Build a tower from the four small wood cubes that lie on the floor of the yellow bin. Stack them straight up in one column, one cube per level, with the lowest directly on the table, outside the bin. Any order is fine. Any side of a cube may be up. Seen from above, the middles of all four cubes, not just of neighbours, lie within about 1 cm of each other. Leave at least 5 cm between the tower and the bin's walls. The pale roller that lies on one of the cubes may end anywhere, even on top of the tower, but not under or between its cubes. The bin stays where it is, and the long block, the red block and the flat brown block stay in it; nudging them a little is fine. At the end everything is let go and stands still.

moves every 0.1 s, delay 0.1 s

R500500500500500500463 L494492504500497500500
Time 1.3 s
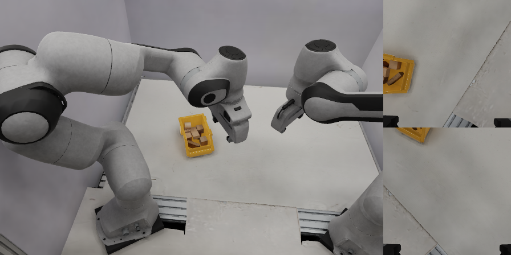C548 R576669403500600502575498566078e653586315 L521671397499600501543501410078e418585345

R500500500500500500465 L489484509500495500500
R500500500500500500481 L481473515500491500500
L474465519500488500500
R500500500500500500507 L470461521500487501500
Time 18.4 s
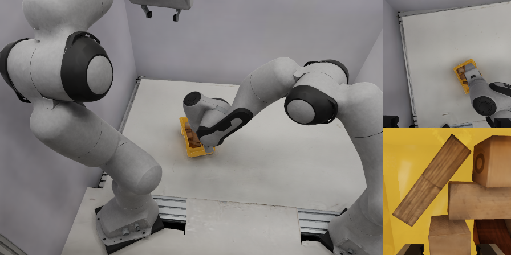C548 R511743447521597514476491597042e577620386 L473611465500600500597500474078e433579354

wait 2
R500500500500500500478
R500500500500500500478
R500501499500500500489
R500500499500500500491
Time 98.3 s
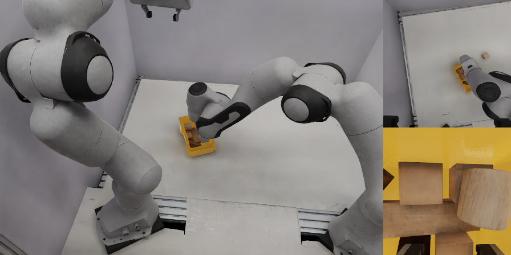C548 R504742460504598518472484595042e578625392 L473611465500600500597500474078e433579354

R498505503
R498503503
R498502503
R498503503
R498503503
R498503502
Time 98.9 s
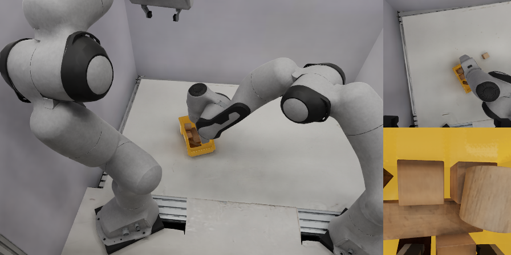C548 R504743460504598518473484595042e578626392 L473611465500600500597500474078e433579354

R498502502
R499502501
hold
hold
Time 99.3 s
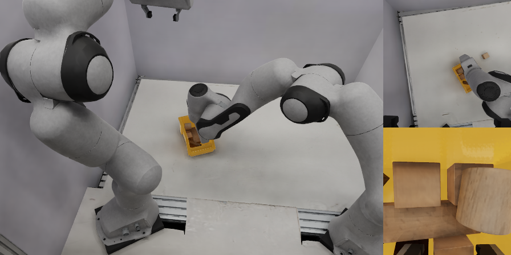C548 R503743461502598519473482595042e578626392 L473611465500600500597500474078e433579354

hold
hold
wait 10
R501501499500500500479
R501501499500500500479
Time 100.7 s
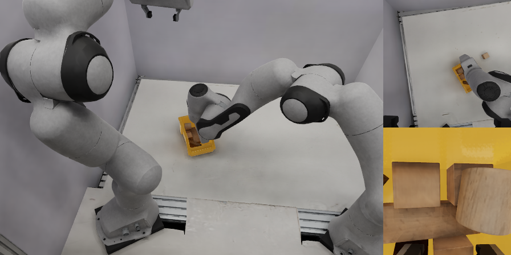C548 R503743461502598519473482595036e578626392 L473611465500600500597500474078e433579354

R501501499500500500490
R501501499500500500490
R501501499499500500490
R501495496
R502489493
R503480489
R504471485
R505458482
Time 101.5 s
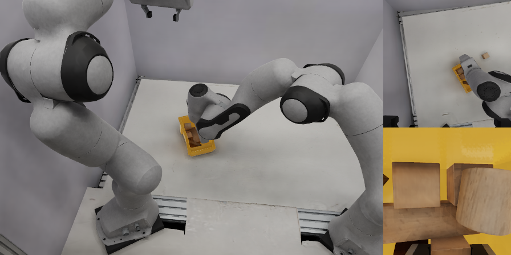C548 R503743461502598519473482595031e578625391 L473611465500600500597500474078e433579354

R506446479
R507432482
R509424484
R523426493
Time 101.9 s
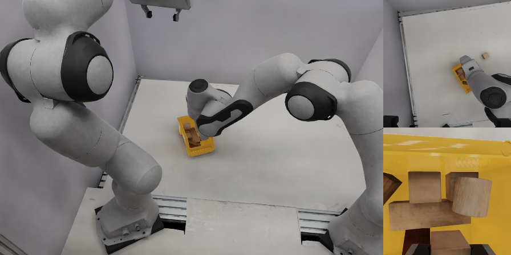C548 R502733460501598521473480594031e580620389 L473611465500600500597500474078e433579354

R535433502497501498490
R547452509496500499490
R553469513496499499490
R552482512495498499490
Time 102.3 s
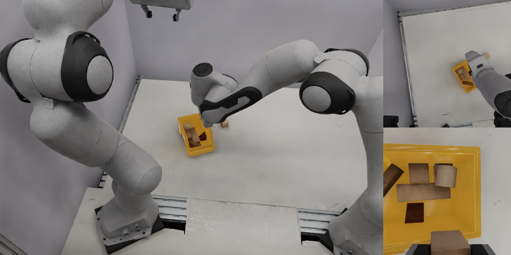C548 R510717465502597523475479594031e587610387 L473611465500600500597500474078e433579354

R549490511495498500490
R546494511496498501490
R535493506497497502490
R531500505497497502490
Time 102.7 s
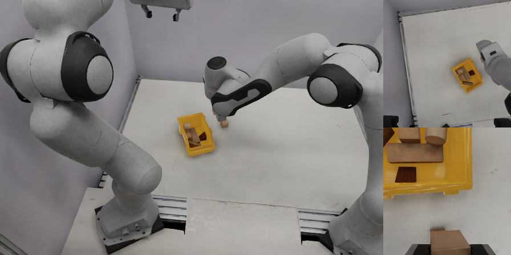C548 R524719472505598521475481595031e592608389 L473611465500600500597500474078e433579354

R528506504497497502490
R523514502497497502490
R518520501498497502490
R511515499498497502490
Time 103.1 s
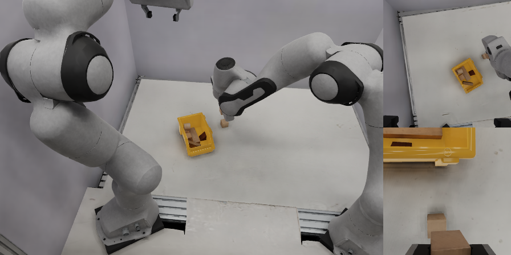C548 R530723474505598520475482595031e594609391 L473611465500600500597500474078e433579354

R505515497498497502490
R502512497499497502490
R501506498499497502490
R501504499499498502490
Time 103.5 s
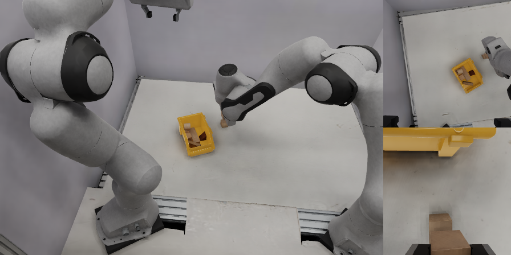C548 R532731474504598519475483595030e593612394 L473611465500600500597500474078e433579354

R501503499
R500502500
R500501500
R499498501
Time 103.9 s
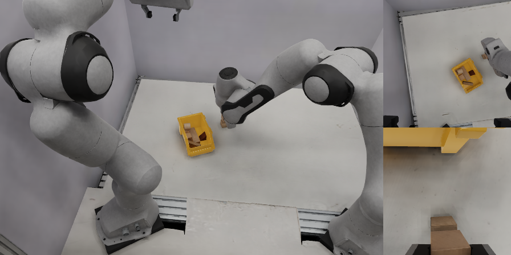C548 R532734473504598518474483595030e592614395 L473611465500600500597500474078e433579354

R499495501
R499493501
R498491502
R498491502
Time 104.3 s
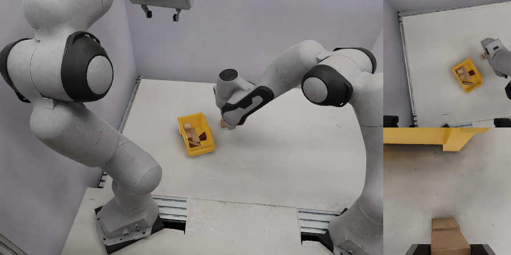C548 R532735473504598518474483595030e592614395 L473611465500600500597500474078e433579354

R498491502
R499494501
R500497500
R501500499
R501502498
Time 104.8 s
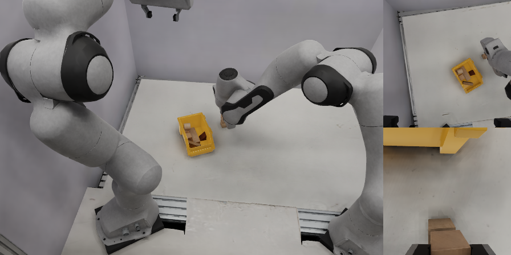C548 R532735474503598519474482595030e592614395 L473611465500600500597500474078e433579354

R501503498
R501504498
R501505498
R501505498
R501504499
R501504499
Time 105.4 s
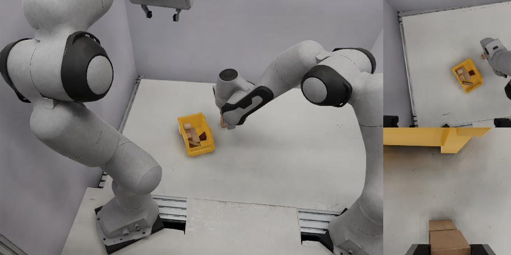C548 R532735474503598519473483595030e592615395 L473611465500600500597500474078e433579354

R501503499
R501502499
hold
hold
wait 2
